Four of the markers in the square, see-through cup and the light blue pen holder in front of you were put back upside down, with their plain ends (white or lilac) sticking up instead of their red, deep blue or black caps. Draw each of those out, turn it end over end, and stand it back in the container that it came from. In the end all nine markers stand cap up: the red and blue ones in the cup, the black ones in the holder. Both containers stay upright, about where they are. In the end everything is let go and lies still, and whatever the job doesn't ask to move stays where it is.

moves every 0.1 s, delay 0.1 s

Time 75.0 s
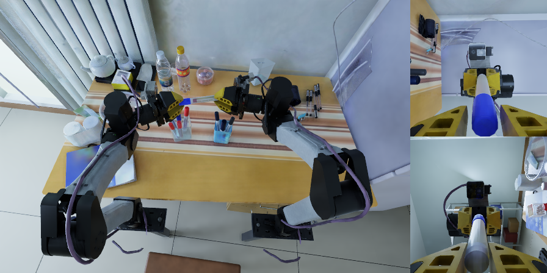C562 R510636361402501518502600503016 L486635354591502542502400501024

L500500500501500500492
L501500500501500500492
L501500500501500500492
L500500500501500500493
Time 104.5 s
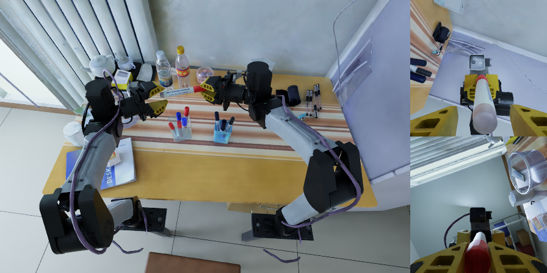C562 R500638372408519534509595470015 L471636360585512551493406534043

R502501496506499490500 L457501497500494501500
R497499492510497484500 L450498495500492501500
R493498486516495476500 L445495496502489501500
R490499480519494470500 L444492497503487501500
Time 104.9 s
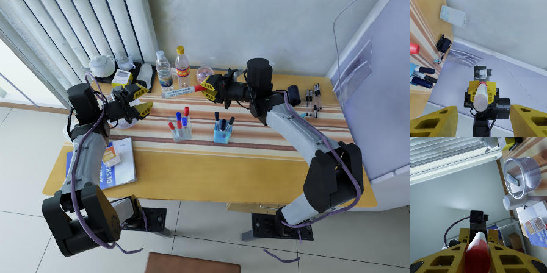C562 R501636372411527536520596478015 L454638360579514560489407535043

R489504476520493465500 L452493497502489501500
R492508475520493462500 L459492498502490501500
R495511477520494460500 L473492499502494501500
R497515478520494459500 L482495500501496501500
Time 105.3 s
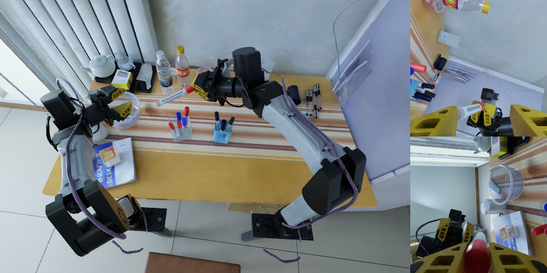C562 R494628367419544538549587503015 L440636360569513571485406532043

R498520480519495458500 L490497501
R499522482519496457500 L493496502
R501520483519496457500 L494496502
R503516485520496458500 L495496502
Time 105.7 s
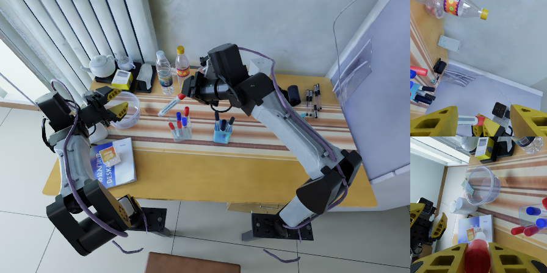C562 R486626359437563546577558526015 L439637359569514571485406532043

R504513486521496458500 L495495502
R505511486521497458500 L494495503
R507510488520498461500 L494495503
R509509490518498464500 L495495503
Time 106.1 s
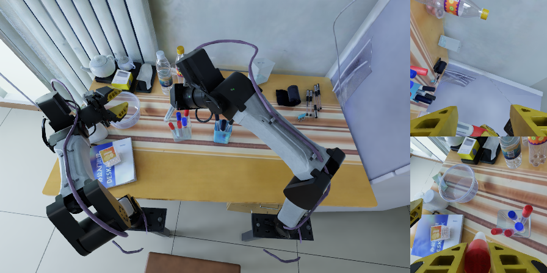C562 R481624354455570555588526539015 L439637359569514571485406532043

R514510496513500471500 L495495503
R514508499509501478500 L494496503
R514508501505502485500 L494496503
R512507500502502489500 L494496503
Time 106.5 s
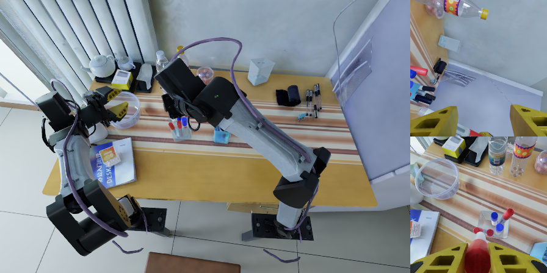C562 R481624352468571563591503542015 L439637359569514571485406532043

R509507500501501493500 L495495503
R507506499500501494500 L495495503
R506507498500501495500 L495496502
R506507498500501495500 L496498501
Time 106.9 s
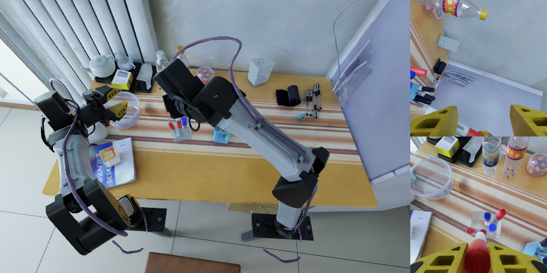C562 R482624353471571564591500541015 L439636360569513571485406532043

R505507498499500495500 L496498501
R505507498499500495500 L497498502
R505507497499500496500 L497498502
R504507498499500496500 L497498502
R504507498499500496500 L497498502
R504507498499500496500 L497498502
R504507498499500496500 L497498502
R504507498499500496500 L497498502
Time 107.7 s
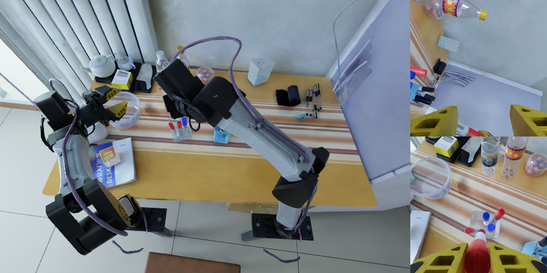C562 R482624353471571564591500542015 L438636360569513572485406532043

R504507498499500496500 L498498501
R503506498499501497500
R502505498
R501505499
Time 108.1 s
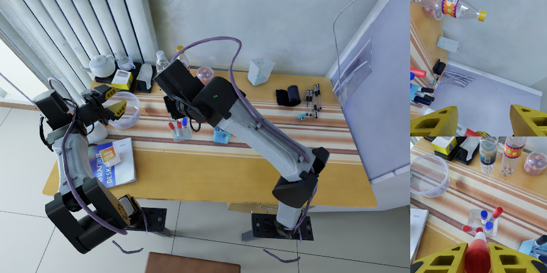C562 R483624352473572564591498542015 L438636360568513572485406531043

R501504500
R501504500
R500504500
R500504500
R500504500
R500504500
R500504500
R498504504499500501500
R496504508499500502500
R490506514
R483507519499499503500
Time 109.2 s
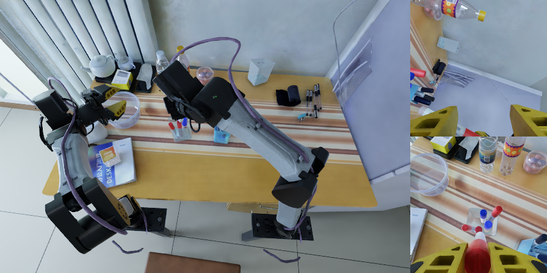C562 R482627354474573563591497541015 L438636360568513572485406531043

R477507523499499504500
R476505525500499505500
R480509519499499504500
R485516514498499502500
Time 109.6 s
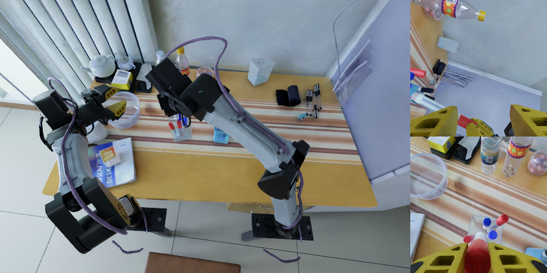C562 R476631360475574563591497541015 L438636360568513572485406531043

R490518510497499501500
R492519509497499501500
R493520508496499500500
R494523507495499499500
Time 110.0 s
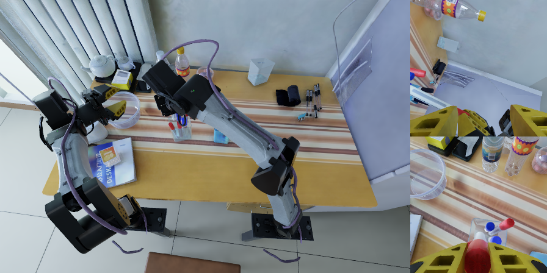C562 R475637362476576561591496541015 L438636360568513572485406531043

R493523508495499499500
R493522508496499499500
R493521508497499500500
R492521509497499500500
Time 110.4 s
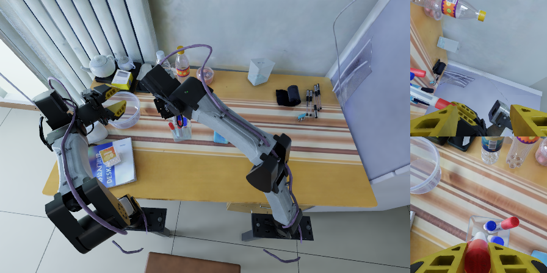C562 R473645364480579558591493541015 L438636360568513572485406531044

R493513508499499503500
R494507508501500505500
R495508507501500506500
R495506507502499507500
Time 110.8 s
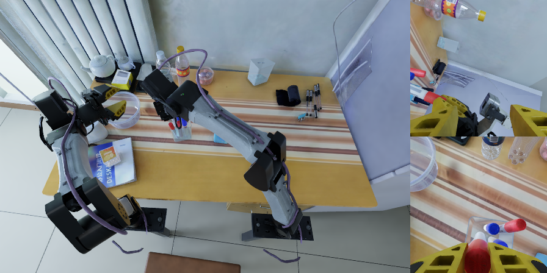C562 R472652365481580557591492541015 L438636360568513572485406531044

R495505508503499507500
R496502507503499508500
R496498506503500508500
R496496505503500509500
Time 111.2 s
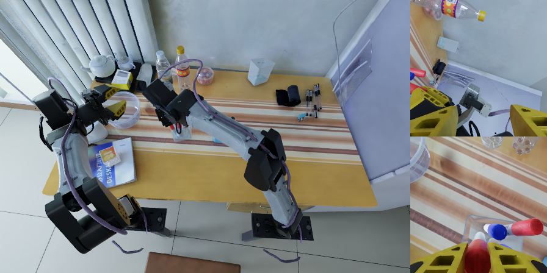C562 R472662366483581555590491542015 L438636360568513572485406531044

R497494505503500508500
R498494504502500507500
R498489503502500507500
R499487503502500507500
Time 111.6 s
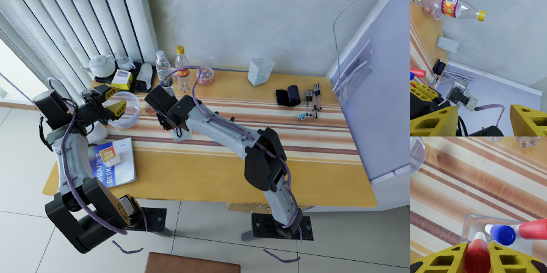C562 R472667366483581556591491542015 L438636360568513572485406531044

R500488502501500505500
R501488501501499503500
R501487500501499502519
R501487500501499503519
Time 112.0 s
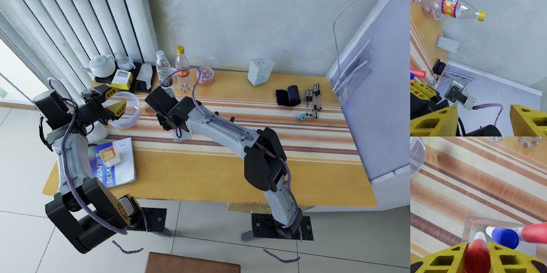C562 R471668367482581556590491542022 L438636360568513572485406531044

R501487501501500503512
R502487501501500503500
R502487501501500503500
R502487501501500503500
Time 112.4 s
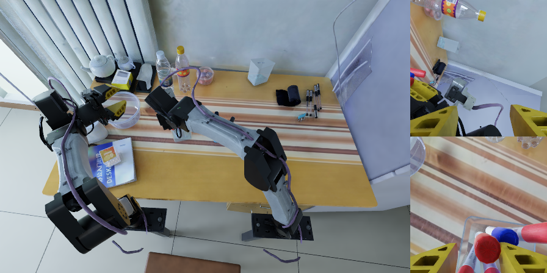C562 R471668367482581556590491542033 L438636360568513572485406531044

R503485500500500503500
R504484498498501503500
R505465497500501504500
R506446496501501506500
R513443497501501506537
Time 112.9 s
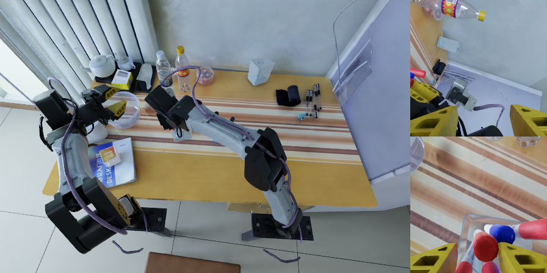C562 R472664366483581556590490542033 L438636360568513572485406531044

R523449497500502504537
R541461497500503504519
R551469499500505504500
R563478496500506504500
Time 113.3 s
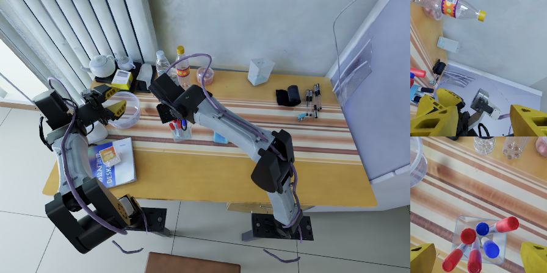C562 R482653366484581557592492538070 L438636360568513572485406531044

R565480497501506504500
R566484496501506504500
R565484497501506503500
R564485497501506503500
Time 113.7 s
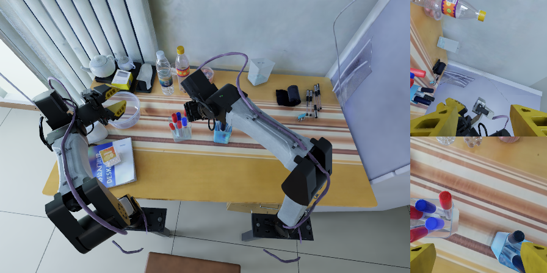C562 R506650364490581558595491529070 L438636360568513572485406531044

R564487496501505503500
R564487496501505503500
R564487496501505503500
R562486497501505503500
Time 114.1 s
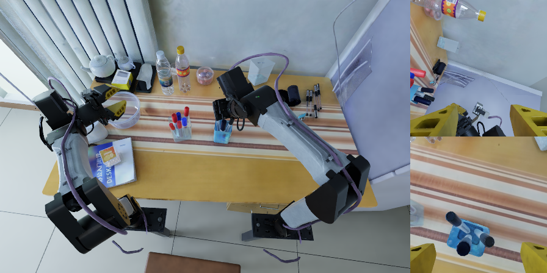C562 R530647364496581559598491519070 L438636360568513572485406531044

R562488495501504502500
R555491493500503502500
R547493491499501502500
R529495492
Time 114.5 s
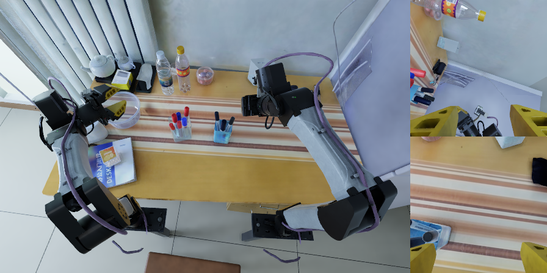C562 R552643363502580560599491508070 L438636360568513572485406531044

R515497493499497502500
R503500493499496502500
R498500493499496502500
R497499494500497503500
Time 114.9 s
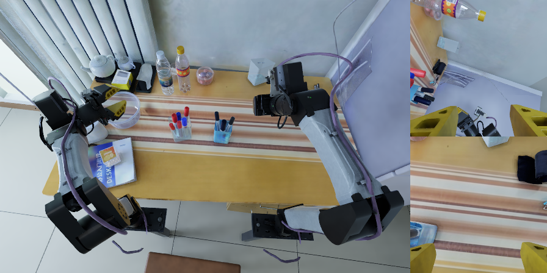C562 R557643362503580560599490509070 L438636360568513572485406531044

R497498495500498503500
R497498495500498503500
R497497496500498503500
R498497496
R498497496
R497497496
R497497496
R497497496
R498497496
R498497496
R498497496
R497497496
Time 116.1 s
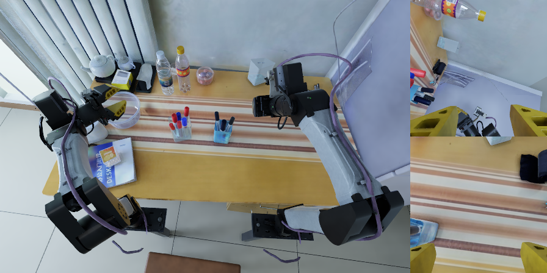C562 R557643362502580559599490510070 L438636360568513572485406531044

R497497496
R498497496
R499498497
R499498497
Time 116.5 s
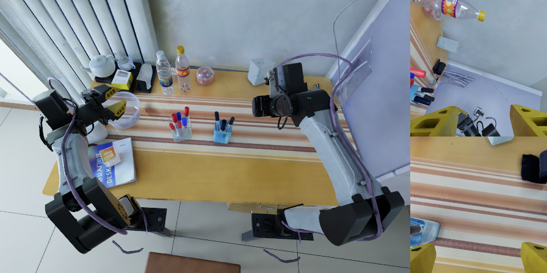C562 R556643362501581559599491511070 L438636360568513572485406531044

R499498497
R499497497
R499498497
R499498497
R500499498
R500499498
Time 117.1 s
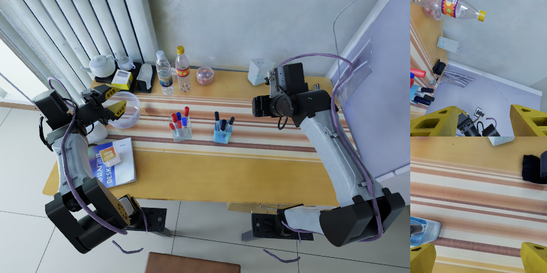C562 R556643362500580559599492511070 L438636360568513572485406531044

R500499498
R500499498
R500499498
R499499498
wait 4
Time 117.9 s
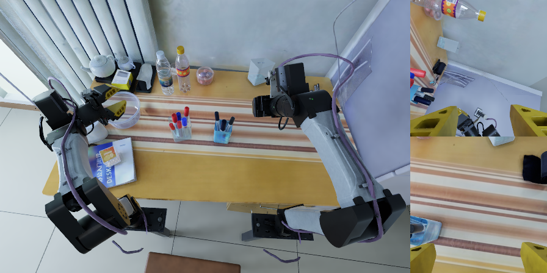C562 R556643361499580560599492511070 L438636360568513572485406531044

hold
hold
hold
hold
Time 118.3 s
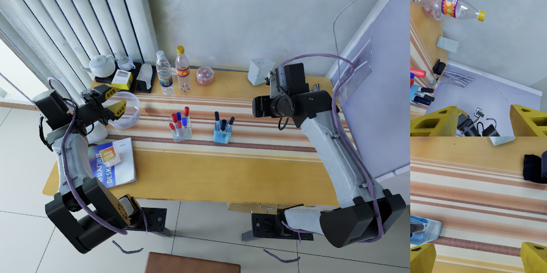C562 R556643361499580560599493511070 L438636360568513572485406531044

done
